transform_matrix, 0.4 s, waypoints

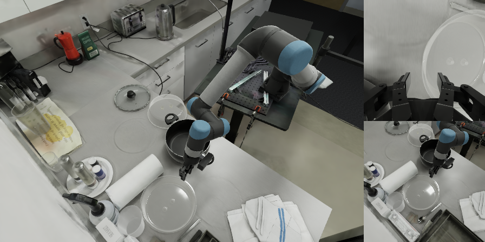R 785 11 107, 30 6 -95, 94 17 31, 45. Camera 1086 293 1048, -43 -44 -79, -72 69 0
matrix: -0.178 0.937 0.301 0.785 0.984 0.169 0.055 0.011 0.001 0.306 -0.952 0.107; gripper: 0.045

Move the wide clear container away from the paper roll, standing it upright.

matrix: -0.176 0.937 0.302 0.804 0.984 0.167 0.055 0.015 0.001 0.306 -0.952 0.050; gripper: 0.040
